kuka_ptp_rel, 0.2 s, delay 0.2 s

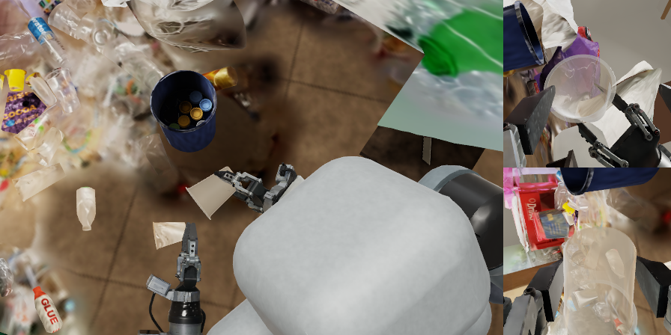R joints -99 68 9 117 98 10 11, 351 -89 255, 84 29 -46, -45 -12 -89, 56. L joints 63 -51 40 -78 -115 -24 61, 318 21 269, 72 -65 23, -31 -1 95, 88. Camera 23 107 1484, 24 -20 -95, -64 -77 0

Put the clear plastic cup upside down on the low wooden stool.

R: PTP_REL {A1 -3.52, A2 -2.31, A3 0.90, A4 3.05, A5 -9.37, A6 4.71, A7 8.44}
R: GRIP(53.4)
L: PTP_REL {A1 -0.01, A2 0.02, A3 0.00, A4 -0.19, A5 0.08, A6 -0.02, A7 -0.19}
L: GRIP(88.3)
